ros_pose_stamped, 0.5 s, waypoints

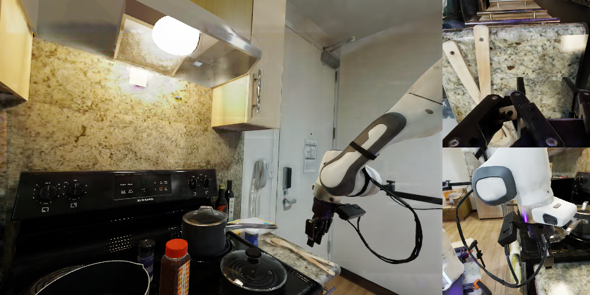R 351 -277 129, 19 -6 -98, 47 88 4, 45. Camera 344 506 447, 47 -88 2, -88 -47 5
pose: {position: {x: 0.3513, y: -0.2765, z: 0.1293}, orientation: {x: 0.243, y: 0.965, z: -0.005, w: 0.098}}
gripper: {position: 0.0446}

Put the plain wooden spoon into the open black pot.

pose: {position: {x: 0.3313, y: -0.3401, z: 0.0857}, orientation: {x: 0.259, y: 0.962, z: -0.023, w: 0.086}}
gripper: {position: 0.0445}
